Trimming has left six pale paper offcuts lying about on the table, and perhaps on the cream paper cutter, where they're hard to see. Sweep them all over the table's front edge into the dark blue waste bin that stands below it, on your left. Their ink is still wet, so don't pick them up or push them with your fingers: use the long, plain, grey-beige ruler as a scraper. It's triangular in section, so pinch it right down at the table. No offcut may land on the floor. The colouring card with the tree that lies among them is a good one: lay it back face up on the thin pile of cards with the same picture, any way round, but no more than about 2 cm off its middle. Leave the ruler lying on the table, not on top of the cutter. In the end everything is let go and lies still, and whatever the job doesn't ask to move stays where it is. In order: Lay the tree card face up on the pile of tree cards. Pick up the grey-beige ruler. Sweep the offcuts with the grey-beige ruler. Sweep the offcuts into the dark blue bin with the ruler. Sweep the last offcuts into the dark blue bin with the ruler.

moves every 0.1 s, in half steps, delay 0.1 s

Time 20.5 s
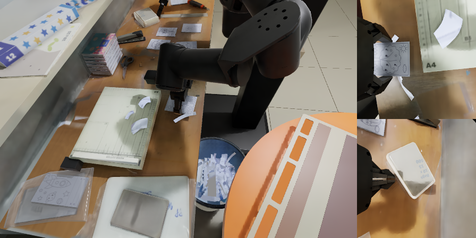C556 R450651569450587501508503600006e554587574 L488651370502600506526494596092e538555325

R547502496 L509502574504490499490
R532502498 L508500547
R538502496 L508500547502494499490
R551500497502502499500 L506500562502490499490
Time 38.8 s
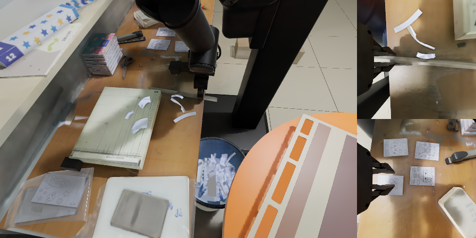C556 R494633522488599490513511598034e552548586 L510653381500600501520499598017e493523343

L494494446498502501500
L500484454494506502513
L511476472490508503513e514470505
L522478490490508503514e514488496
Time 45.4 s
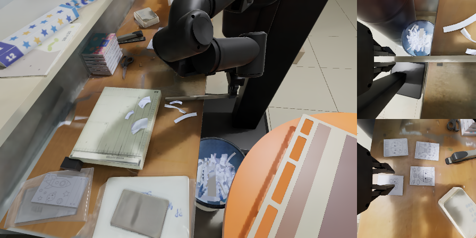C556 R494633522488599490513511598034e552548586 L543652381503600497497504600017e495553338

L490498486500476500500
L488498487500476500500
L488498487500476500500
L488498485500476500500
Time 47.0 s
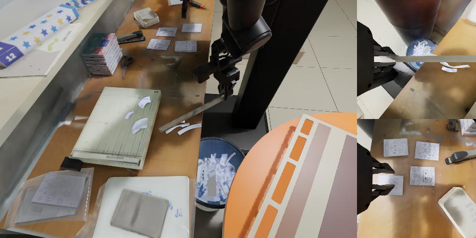C556 R494633522488599490513511598034e552548586 L532636368510599488449516585017e523509337

L360456574525464516500e695578465
L352468560521474515500e607600457
L389478536512490515500e539574469
L416490512504496514500
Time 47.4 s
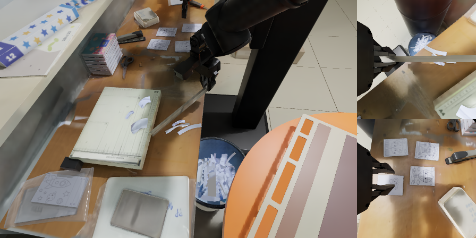C556 R494633522488599490513511598034e552548586 L513631376508600499433506574017e549516332

L431498506501492502500
L417500506501492504500
L443498505501496504500
L447498502499494504500
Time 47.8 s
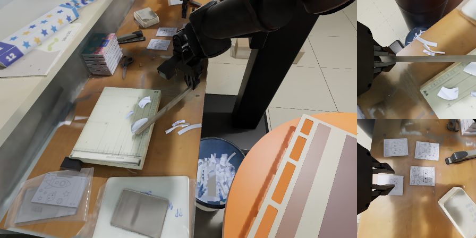C556 R494633522488599490513511598034e552548586 L499631378506600500429504571017e544526328

L433498503499492502500
L419498507501492502500
L445498504501494504500
L445498504501494504500
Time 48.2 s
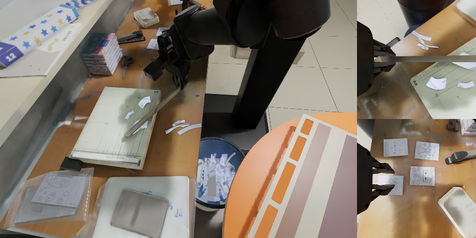C556 R494633522488599490513511598034e552548586 L488631378506600500426505567017e537534325

L435498505501494502500
L419498507501494504500
L448498506
L448498506501496502500
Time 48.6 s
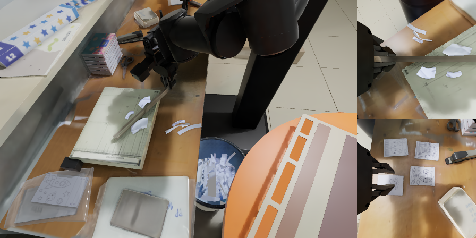C556 R494633522488599490513511598034e552548586 L476631379506600501423504564017e529541325

L435500505500494500500
L419498507501492504500
L448496506
L456498505501496502500
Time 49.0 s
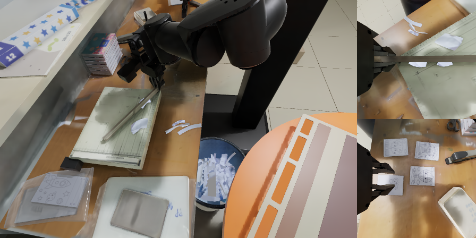C556 R494633522488599490513511598034e552548586 L465632380506600501421504561017e521548326

L453500504
L452498505501496502500
L462498504
L468498502501496502500
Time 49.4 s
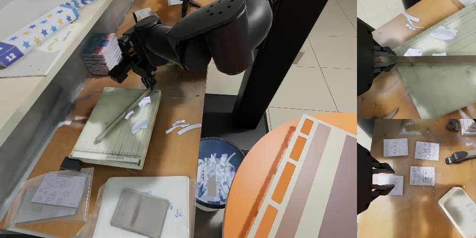C556 R494633522488599490513511598034e552548586 L457633381506600501419504559017e516552328

L480496501
L484498502
L484502502
L482502503
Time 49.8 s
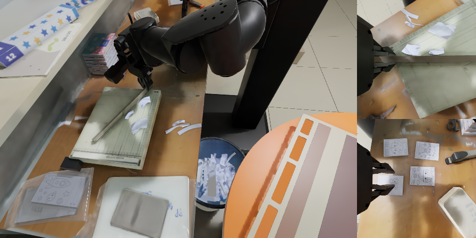C556 R494633522488599490513511598034e552548586 L453633382506600501419504558017e513555329

L484502500502498499500
L484502502
L490500501
L494500502
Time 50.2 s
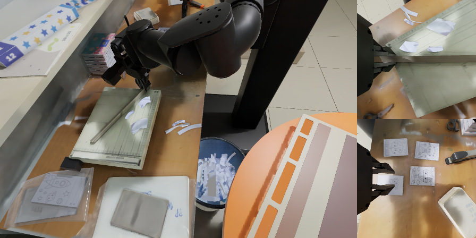C556 R494633522488599490513511598034e552548586 L451634382507600502418504557017e512556329

L496504501
L496502501
hold
hold
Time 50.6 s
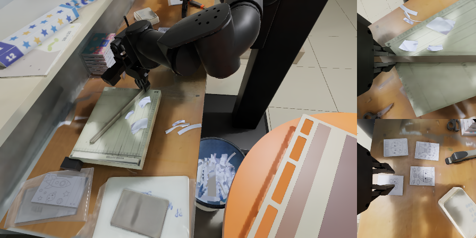C556 R494633522488599490513511598034e552548586 L450635382506600502418504557017e511556330

hold
L498502501
hold
L501504502
L501504502
L500504500
L500504500
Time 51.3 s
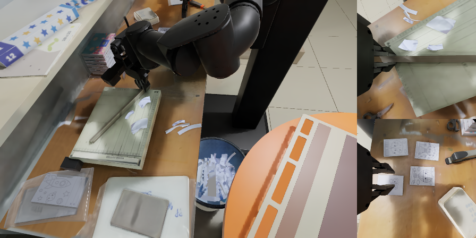C556 R494633522488599490513511598034e552548586 L450635382506600502418504557017e512556330

L500506500
L500500500
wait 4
L502498499
L520498497502498499500
L540498494
L561500488499496498500
L571500487499494498500
